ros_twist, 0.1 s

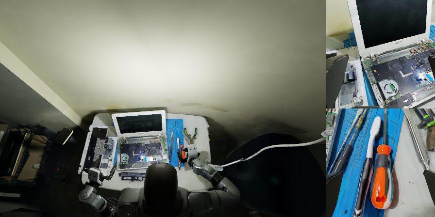R 256 -112 51, 62 33 -71, 24 -94 -23, 82. L 153 291 208, 91 -31 -28, -31 -95 3, 82. Camera 13 -5 1187, 42 3 -91, 4 -100 -1

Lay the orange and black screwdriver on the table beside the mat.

right_twist: {linear: {x: -0.006, y: -0.010, z: -0.010}, angular: {x: -0.05, y: 0.05, z: -0.07}}
right_gripper: {position: 0.082}
left_twist: {linear: {x: 0.000, y: 0.000, z: 0.000}, angular: {x: 0.00, y: 0.00, z: 0.00}}
left_gripper: {position: 0.082}
